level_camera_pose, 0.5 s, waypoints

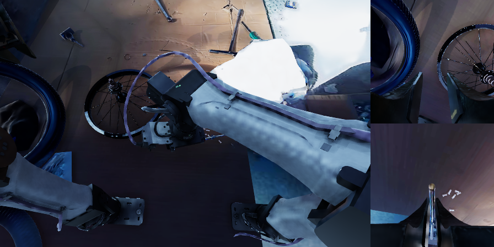R 18 480 144, -10 99 -8, -24 5 97, 8. L -417 306 318, -23 87 44, 89 1 46, 35. Camera 559, -1 92 39, 100 1 0
R504620286490599492476505597008 L396576330477587544589501546035

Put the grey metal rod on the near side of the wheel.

R463624283497600499496501600000 L396576330477587544589501546036
